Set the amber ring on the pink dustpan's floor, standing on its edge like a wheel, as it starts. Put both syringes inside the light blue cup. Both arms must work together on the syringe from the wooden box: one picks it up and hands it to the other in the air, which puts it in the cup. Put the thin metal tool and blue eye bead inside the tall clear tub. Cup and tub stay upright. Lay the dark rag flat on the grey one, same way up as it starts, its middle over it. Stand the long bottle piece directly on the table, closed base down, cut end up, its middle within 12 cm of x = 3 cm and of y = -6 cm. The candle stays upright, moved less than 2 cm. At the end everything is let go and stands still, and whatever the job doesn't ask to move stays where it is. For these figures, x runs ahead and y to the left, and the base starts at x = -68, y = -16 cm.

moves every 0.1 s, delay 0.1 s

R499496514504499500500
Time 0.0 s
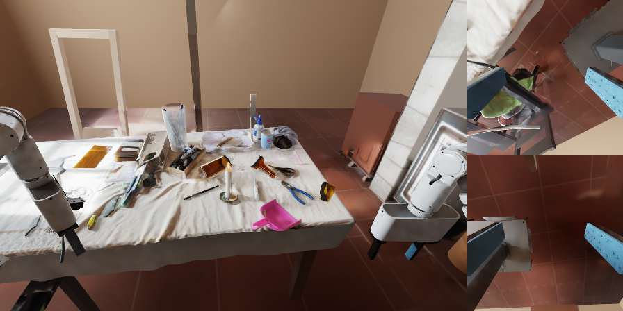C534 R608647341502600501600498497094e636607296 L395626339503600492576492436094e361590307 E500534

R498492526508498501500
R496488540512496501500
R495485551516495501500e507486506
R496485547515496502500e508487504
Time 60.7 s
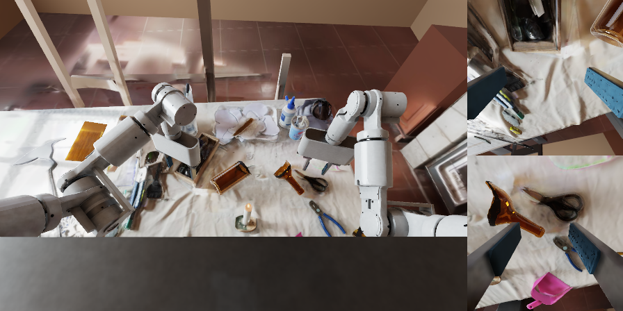C558 R571677341500600500596500471056e578622279 L454677342495599488587499451093e418610298 E500558

B498500480
B498500479
B497500479
B497500479
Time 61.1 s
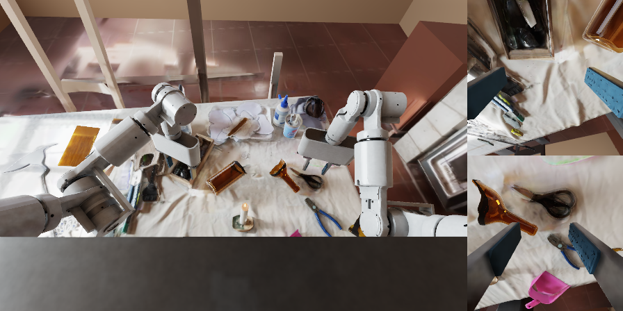C558 R571676341500600500596500472056e579621279 L454675341495599488587499452093e419608297 E500558

B497500479
B498499480
B498499479
B498499479
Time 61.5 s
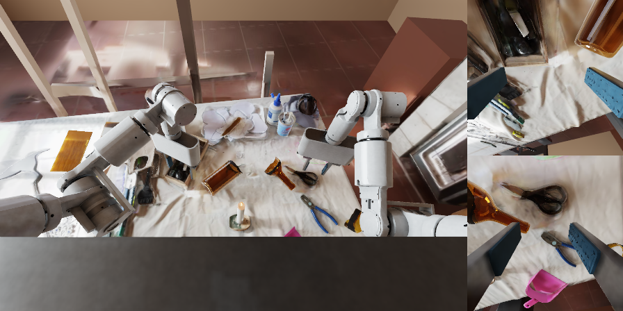C558 R573675347500600500596500472056e580620285 L456674347495599488587499452093e421607303 E500558

B497499479
B497499479
B497499479
B498499479
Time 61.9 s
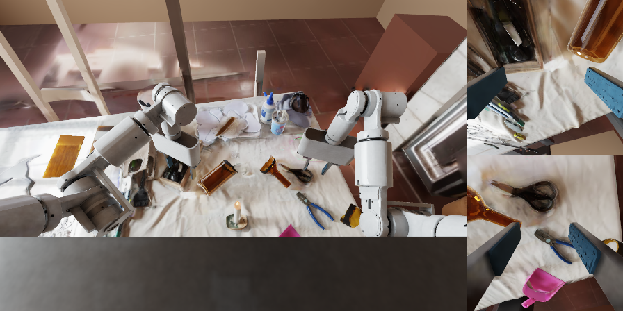C558 R573675347500600500596500472056e580620285 L456674347495599488587499452093e421607303 E500558

B498499479
B497499479
B497499480
B497499480
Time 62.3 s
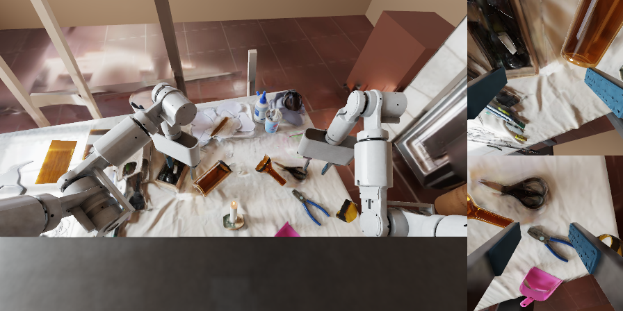C558 R572675347500600500596500472056e580620286 L455674347495599488588499452093e420607303 E500558

B498499479
B498499479
B498499479
B497499479
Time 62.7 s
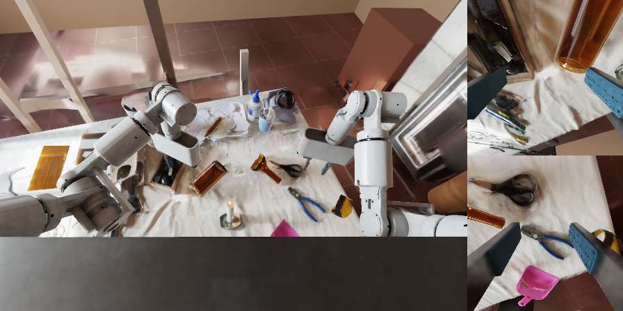C559 R572677341500600500596500473056e581622280 L456677340495599488588499453093e421610296 E500558

B497499479
B497499479
B498499479
B498499479
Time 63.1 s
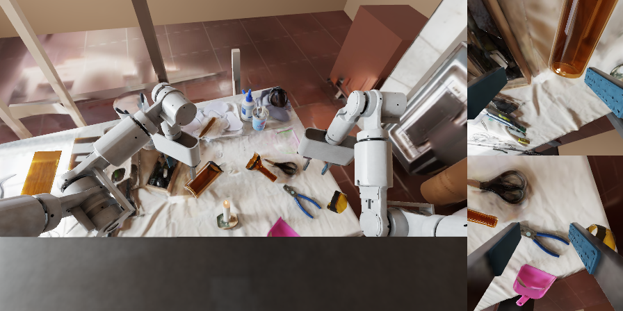C559 R572677342500600500596500473056e581622280 L455677340495599488588499453093e421610295 E500558

B498499479
B497499479
B497499480
B497499480
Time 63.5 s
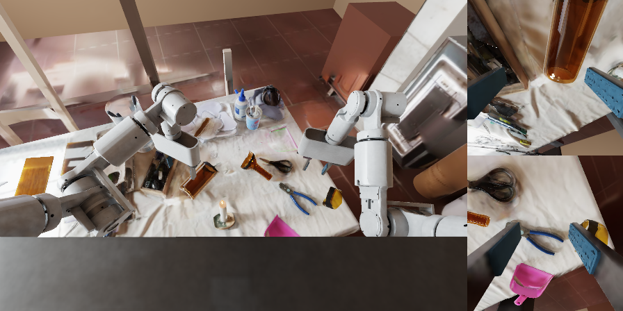C559 R572677342500600500596500473056e581622280 L455677340495599488588499453093e421610295 E500558

B498499479
B498499479
B498499479
B497499479
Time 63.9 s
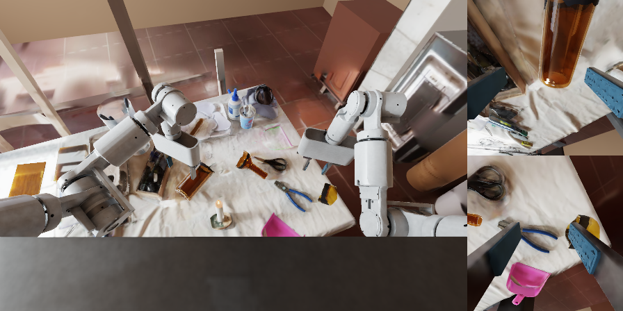C558 R571675342500600500596500472056e578621280 L454675342495599488588499452093e419608298 E500558

B497499479
B497499479
B498499479
B498499479
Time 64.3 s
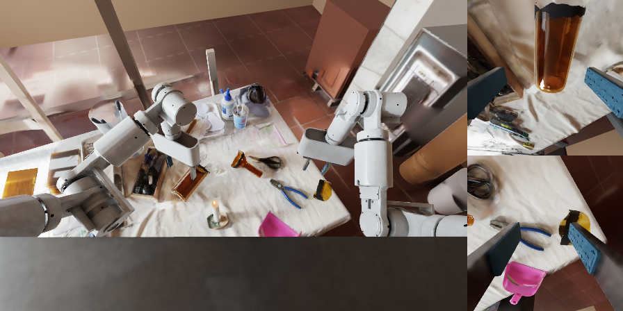C558 R571675342500600500596500472056e578621280 L454675342495599488588499452093e419608298 E500558

B498499479
B497499480
B497499479
B497499479
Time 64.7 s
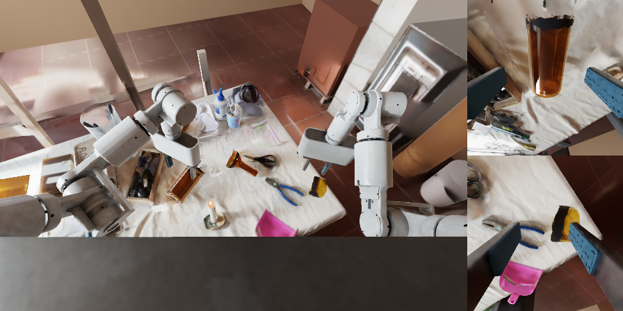C558 R570675342500600500596500472056e578621280 L453675342495599488588499452093e418608298 E500558

B498500479
B498500485
B498500491
hold
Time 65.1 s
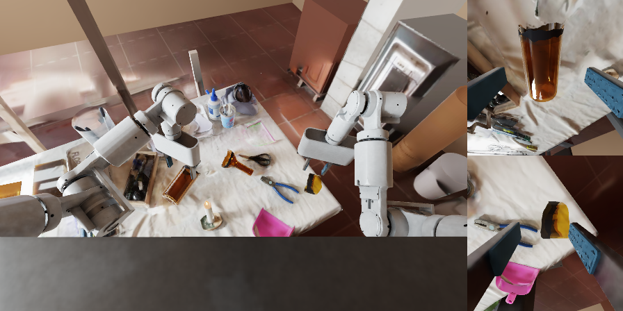C558 R570675342500600500596500472056e578621281 L453675342495599488588499452093e418608297 E500558

hold
hold
hold
hold
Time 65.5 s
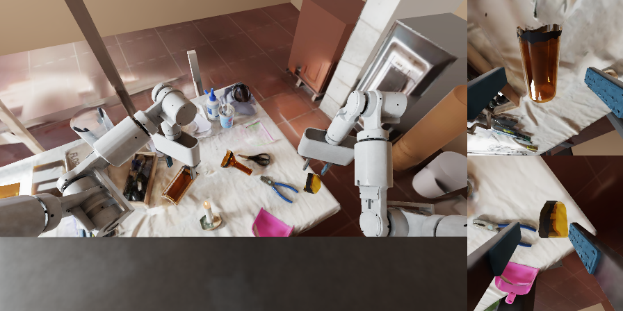C558 R570675343500600500596500473056e578621280 L453675341495599488588499452093e417609296 E500558

R504503495 L493506496500499501500
R508506490501501500500 L486513491501498501500
R506515492 L489526491
R503522496 L495536494e486507496
R501521498e509506493 L497535495e487503499
